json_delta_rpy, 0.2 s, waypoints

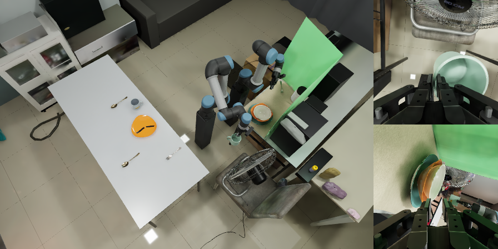R -257 -369 158, -46 82 -34, -41 14 90, 20. L -415 261 197, -1 4 -100, -14 99 4, 6. Camera -797 1162 2086, 35 -29 -89, -64 -77 -1

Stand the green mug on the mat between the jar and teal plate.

{"right": {"position": {"x": 0.1, "y": -0.1, "z": 0.1}}, "left": {"position": {"x": 10.4, "y": -19.6, "z": -3.1}, "rotation": {"roll": -0.1, "pitch": -0.2, "yaw": 2.1}, "grip": 0.00}}
